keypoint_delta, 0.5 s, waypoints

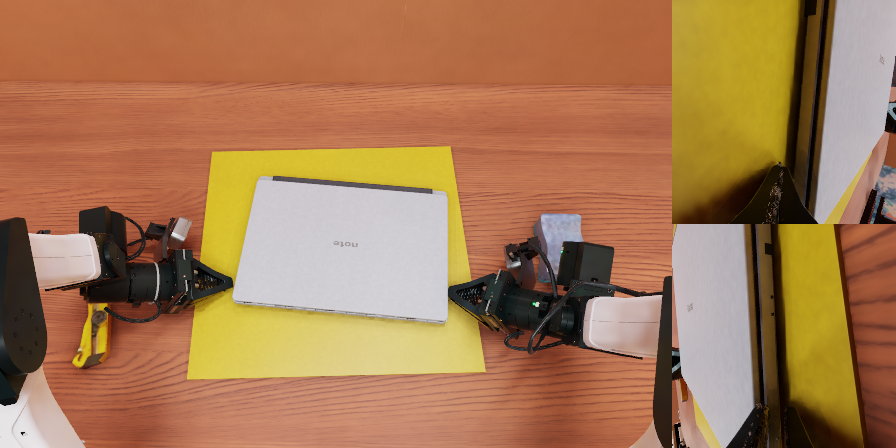R 178 733 267, -74 54 40, 53 84 -13, 6. L -178 740 290, 83 51 20, 52 -86 4, 0. Camera 753, -1 88 47, 100 1 0

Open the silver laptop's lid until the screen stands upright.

R494511490492493491494501488 L502502501496508499495507498
